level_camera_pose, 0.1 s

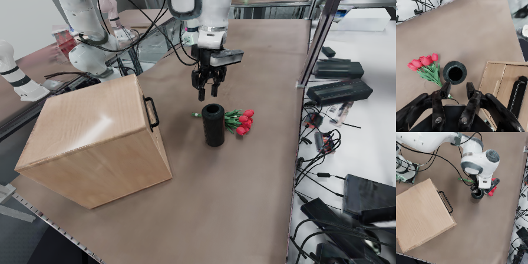R -10 396 535, -16 98 -15, -79 -21 -57, 41. Camera 652, -9 74 66, 99 12 0
R498599384484598485421479443041

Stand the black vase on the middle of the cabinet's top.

R508603385502600501420502440046
